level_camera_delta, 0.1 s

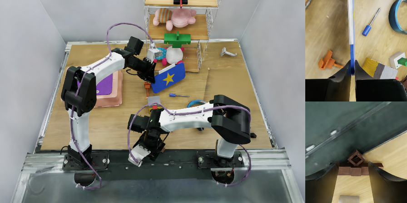R -27 822 214, -21 91 -35, -86 0 52, 55. L -14 755 549, 71 70 11, 49 -37 -79, 5. Camera 861, -2 87 49, 100 2 0

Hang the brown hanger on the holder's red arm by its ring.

R493517500500501501500 L500500500500500500495
